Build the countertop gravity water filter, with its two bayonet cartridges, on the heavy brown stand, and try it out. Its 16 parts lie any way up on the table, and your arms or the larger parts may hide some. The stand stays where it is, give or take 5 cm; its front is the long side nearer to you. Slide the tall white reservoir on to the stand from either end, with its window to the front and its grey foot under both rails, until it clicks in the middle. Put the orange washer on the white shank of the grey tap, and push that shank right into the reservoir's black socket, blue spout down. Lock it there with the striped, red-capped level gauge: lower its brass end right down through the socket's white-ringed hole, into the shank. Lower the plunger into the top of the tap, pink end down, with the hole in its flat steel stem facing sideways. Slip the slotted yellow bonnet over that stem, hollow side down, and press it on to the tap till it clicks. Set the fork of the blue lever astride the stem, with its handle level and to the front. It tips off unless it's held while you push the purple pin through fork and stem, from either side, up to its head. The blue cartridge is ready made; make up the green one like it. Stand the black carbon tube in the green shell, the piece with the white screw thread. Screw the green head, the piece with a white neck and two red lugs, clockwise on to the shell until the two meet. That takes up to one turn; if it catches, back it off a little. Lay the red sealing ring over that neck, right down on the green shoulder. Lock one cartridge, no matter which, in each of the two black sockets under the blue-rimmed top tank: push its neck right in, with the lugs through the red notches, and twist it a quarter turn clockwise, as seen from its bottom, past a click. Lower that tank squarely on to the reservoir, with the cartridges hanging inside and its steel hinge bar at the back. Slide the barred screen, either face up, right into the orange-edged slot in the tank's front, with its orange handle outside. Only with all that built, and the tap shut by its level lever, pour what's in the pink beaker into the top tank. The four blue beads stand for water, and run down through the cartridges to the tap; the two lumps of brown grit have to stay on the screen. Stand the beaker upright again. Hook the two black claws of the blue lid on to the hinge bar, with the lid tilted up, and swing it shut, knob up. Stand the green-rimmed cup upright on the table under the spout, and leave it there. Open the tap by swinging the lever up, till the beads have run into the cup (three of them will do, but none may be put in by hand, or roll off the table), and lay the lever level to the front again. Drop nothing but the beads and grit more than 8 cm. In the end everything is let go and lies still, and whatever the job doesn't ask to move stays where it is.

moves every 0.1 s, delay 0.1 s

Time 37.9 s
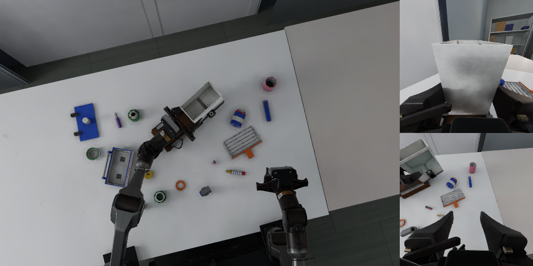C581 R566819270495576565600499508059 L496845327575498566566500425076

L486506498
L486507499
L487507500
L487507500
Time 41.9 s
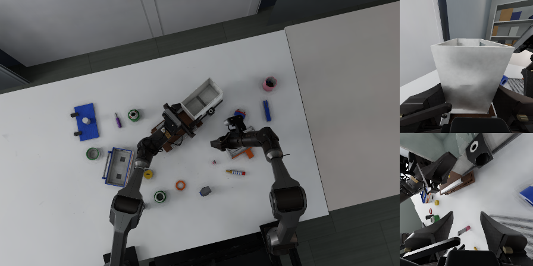C581 R517854299429571503567566534059 L496846331573511567567500426076

R492499501498497503500 L506497503498499503490
R494498500499498502500 L507496504498499504490
R495498499 L506496504498499503490
R495498499 L506496502
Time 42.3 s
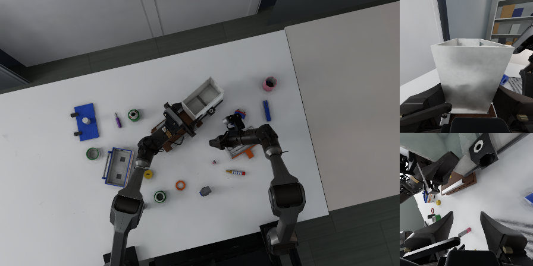C581 R515855299428569501565568535059 L497846331573515567567500426076

R495498499 L505495501
R495499499 L504495501
R495499498 L504495502
R496499498 L504495502
R496498498 L504495502
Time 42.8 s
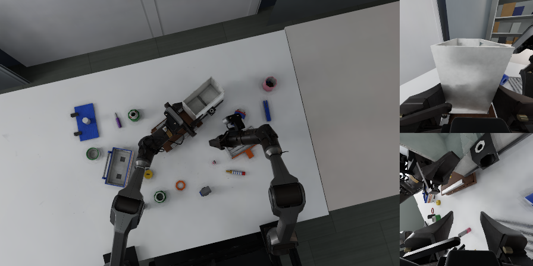C581 R515855300428569501565568535059 L497847331573516566567500426076

R495498498 L504495502
R495498498 L504495502
R495499498 L503496501
R495499498 L502497500
